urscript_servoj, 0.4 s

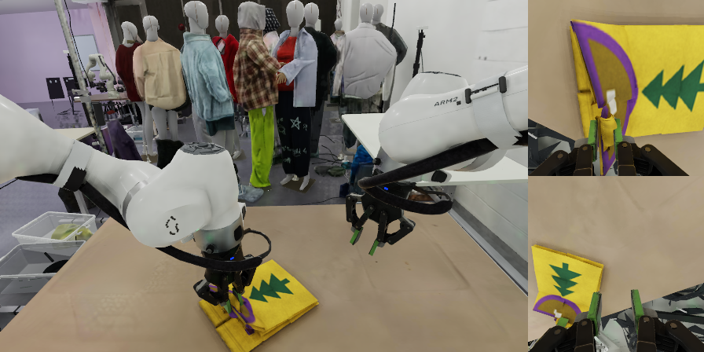R joints 36 -27 -16 -147 8 125 54, 376 -231 165, 1 27 -96, -59 -77 -22, 31. L joints -63 -8 14 -141 3 135 -88, 309 50 77, 3 -3 -100, 59 -80 4, 15. Camera -129 -52 567, 91 4 -42, 2 -100 -6
servoj([0.6277, -0.4792, -0.2868, -2.5708, 0.1462, 2.1837, 0.9463]) # right
rq_move(159) # right
servoj([-1.1068, -0.1416, 0.2454, -2.4582, 0.0528, 2.3592, -1.5373]) # left
rq_move(207) # left

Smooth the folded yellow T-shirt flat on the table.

rq_move(161) # right
servoj([-1.0805, -0.2598, 0.2412, -2.6913, 0.1185, 2.6815, -1.5763]) # left
rq_move(254) # left
